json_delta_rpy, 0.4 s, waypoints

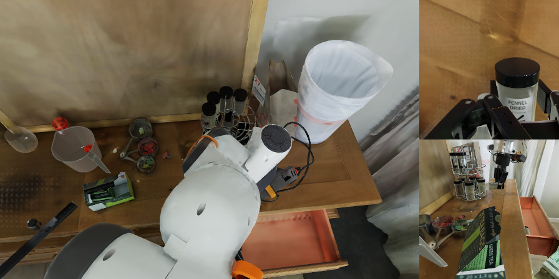R 473 131 58, 7 18 -98, -96 29 -2, 43. Camera 139 -4 896, 37 32 -87, 66 -75 0

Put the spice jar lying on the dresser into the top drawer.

{"arm": {"position": {"x": -6.1, "y": -17.7, "z": 21.6}, "rotation": {"roll": -1.6, "pitch": 1.1, "yaw": -2.7}, "grip": 0.04}}
